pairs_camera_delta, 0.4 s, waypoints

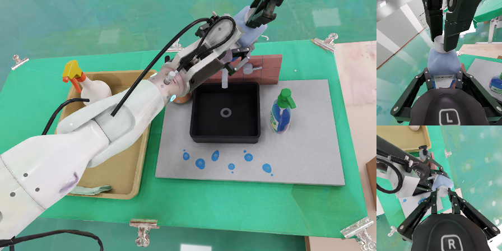R 131 -218 517, -11 7 99, 29 -95 10, 32. L 129 -217 608, 66 -56 50, 64 77 1, 61. Camera 700, -19 -44 -88

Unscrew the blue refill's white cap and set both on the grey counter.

R: position x=+2 y=-1 z=-4 rotation rx=+2.2 ry=-1.1 rz=-16.9 grip=-32 | L: position x=+0 y=+0 z=+0 rotation rx=+0.1 ry=+0.1 rz=+0.0 grip=-40
